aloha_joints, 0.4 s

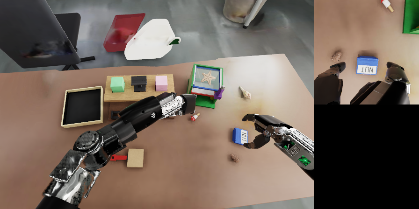R joints 15 -74 -9 -118 4 28 21, 279 -369 99, 16 23 -96, 96 -27 9, 83, tips 15 -5 150, 3 99 145, -6 34 79, -21 38 75, -39 42 75. L joints -97 -1 -65 -40 -70 -29 -23, 417 -152 73, 50 -4 -86, -9 -100 0, 65, tips -46 0 141, -34 86 137, -20 31 71, -5 35 68, 12 40 69. Camera 134 -23 667, 46 -6 -89, -12 -99 0
[-1.688, -0.023, -1.137, -0.701, -1.215, -0.501, -0.395, 0.67, -0.046, 0.000, 0.141, -0.034, 0.086, 0.137, -0.020, 0.031, 0.071, -0.005, 0.035, 0.068, 0.012, 0.040, 0.069, 0.263, -1.287, -0.157, -2.066, 0.073, 0.494, 0.366, 0.86, 0.015, -0.005, 0.150, 0.003, 0.099, 0.145, -0.006, 0.034, 0.079, -0.021, 0.038, 0.075, -0.039, 0.042, 0.075]

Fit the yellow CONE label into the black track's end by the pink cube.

[-1.673, -0.043, -1.153, -0.668, -1.238, -0.486, -0.363, 0.21, -0.046, -0.001, 0.141, -0.034, 0.086, 0.137, -0.020, 0.031, 0.071, -0.005, 0.035, 0.068, 0.012, 0.040, 0.069, 0.263, -1.287, -0.157, -2.066, 0.073, 0.494, 0.366, 0.92, 0.015, -0.005, 0.150, 0.003, 0.099, 0.146, -0.006, 0.034, 0.079, -0.021, 0.038, 0.075, -0.039, 0.042, 0.075]
